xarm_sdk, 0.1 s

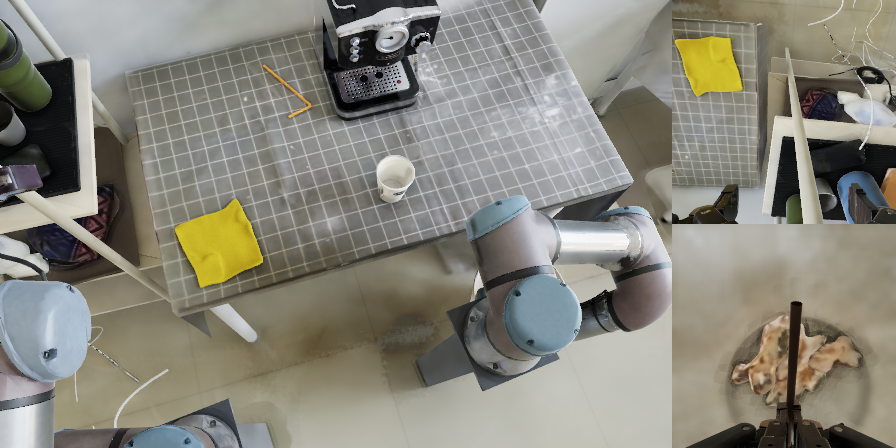R 90 -587 75, 0 -1 -100, 100 0 0, 5. L 377 357 1158, 48 0 -88, 3 100 1, 87. Camera -25 50 1743, 33 -13 -93, -36 -93 0
right.set_servo_cartesian([89.8, -587.2, 74.6, -179.8, 0.3, 89.9])
right.set_gripper_position(51)
left.set_servo_cartesian([377.5, 356.5, 1157.8, 179.2, 28.5, 177.8])
left.set_gripper_position(849)

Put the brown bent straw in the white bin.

right.set_servo_cartesian([89.8, -588.0, 72.5, -179.9, 0.4, 89.9])
right.set_gripper_position(0)
left.set_gripper_position(850)
